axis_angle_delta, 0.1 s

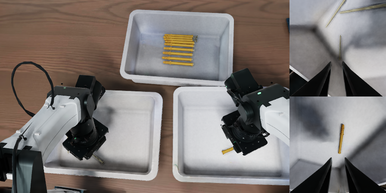R 203 -130 66, -8 12 -99, -87 -50 1, 29. L 156 246 64, -23 7 -97, 82 -53 -23, 26. Camera -5 10 873, 37 12 -92, 8 -99 -10

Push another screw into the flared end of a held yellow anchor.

right position: -0.5 -0.5 -0.5; rotation: -0.70 0.14 -0.70 1.2; gripper: 3.0
left position: 0.0 0.0 0.0; gripper: 2.5
